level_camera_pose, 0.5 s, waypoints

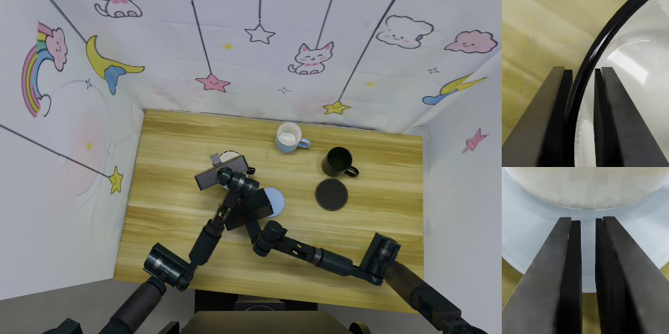R -44 1150 201, -26 66 70, 94 0 35, 5. L -100 1092 251, -14 95 28, 91 1 42, 8. Camera 1170, 0 97 23, 100 0 0
R489788300474566570594500535005 L475773313486595528591501542008

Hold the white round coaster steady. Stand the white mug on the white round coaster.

R489788300475567570594499535004 L475776313486595527591501542000
